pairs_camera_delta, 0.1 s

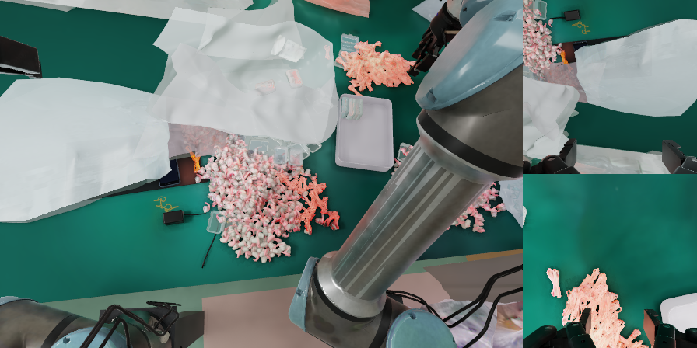R 411 -295 854, -15 37 92, -34 85 -40, 59. L -328 -131 401, -7 -13 99, -100 4 -6, 88. Camera 771, 4 -36 -93

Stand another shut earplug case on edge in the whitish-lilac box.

R: position x=+81 y=-57 z=+29 rotation rx=-10.1 ry=+22.4 rz=+0.8 grip=+1
